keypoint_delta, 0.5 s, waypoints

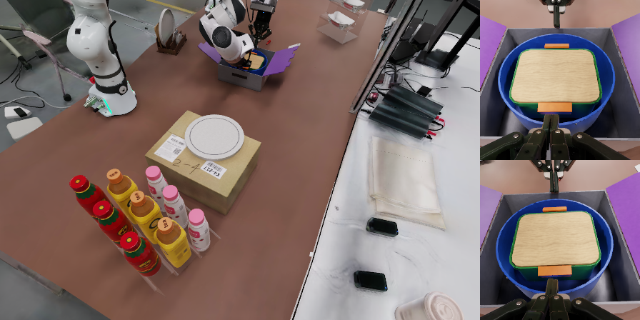R 49 726 1096, 25 71 66, 93 1 -36, 0. L 126 729 1296, -25 71 -66, -93 0 36, 0. Camera 841, 5 80 59, 100 -6 0

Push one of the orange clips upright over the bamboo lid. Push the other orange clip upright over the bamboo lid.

R503503500505499500497498503 L500498501500500501500501501
